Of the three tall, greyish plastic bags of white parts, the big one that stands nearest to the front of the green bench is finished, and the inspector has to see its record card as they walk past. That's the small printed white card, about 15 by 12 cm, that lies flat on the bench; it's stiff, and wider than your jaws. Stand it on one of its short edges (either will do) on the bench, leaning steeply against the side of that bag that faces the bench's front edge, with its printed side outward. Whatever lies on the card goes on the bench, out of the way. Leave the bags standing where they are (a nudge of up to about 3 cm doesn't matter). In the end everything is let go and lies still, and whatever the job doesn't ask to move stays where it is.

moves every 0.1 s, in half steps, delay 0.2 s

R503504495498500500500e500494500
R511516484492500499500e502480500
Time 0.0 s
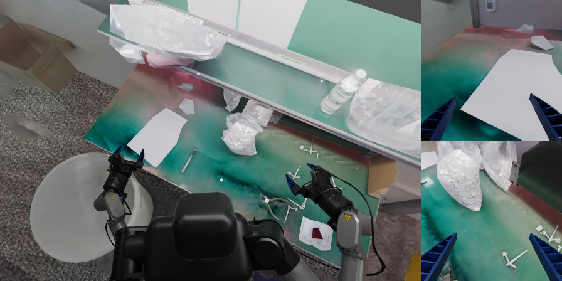C571 R589743300466558574591499542102e592706186 L401778337519528594598497481102e417770213

R523532468482500501500e504458501
R532546450472498501500e507438507
R541556432466498502500e506424511
R546558417462500503500e505412517
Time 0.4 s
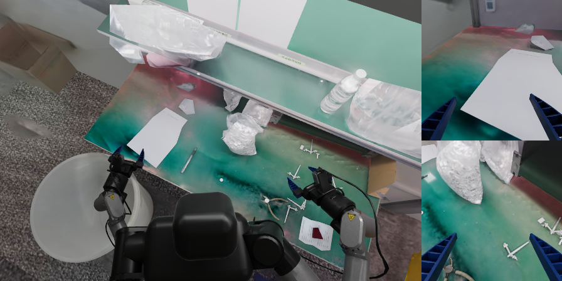C571 R592747296466564569590502543102e593701187 L401778337519528594598497481102e417770213

R553556406458502503500e505406528
R555550397456504504500e507406541
R558542390456504504500e507410552
R555534387456504506500e507418562
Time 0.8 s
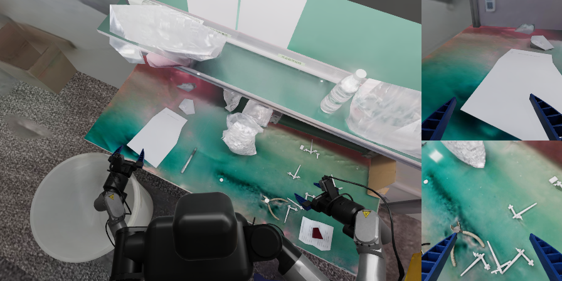C571 R601758279463579549590516542102e594684192 L401778337519528594598497481102e417770213

R554526389458506505500e508430568
R551516394462506505500e508442570
R548510402466506502500e508454570
R543506411470506501500e507466564
